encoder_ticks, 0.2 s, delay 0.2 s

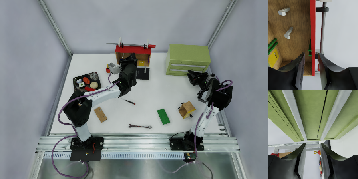R joints -27 124 48 70 -45 88, 472 -385 106, 95 31 -5, -5 0 -100, 31. L joints -46 102 72 25 -55 -93, 446 27 301, 99 17 -3, 3 0 100, 29. Camera -174 2 951, 51 1 -86, 1 -100 -1
1736,3456,2599,2847,1538,3048,31,1527,3203,2864,2334,1423,988,29

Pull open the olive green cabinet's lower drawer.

1709,3483,2583,2867,1587,3035,32,1527,3204,2864,2334,1423,988,29
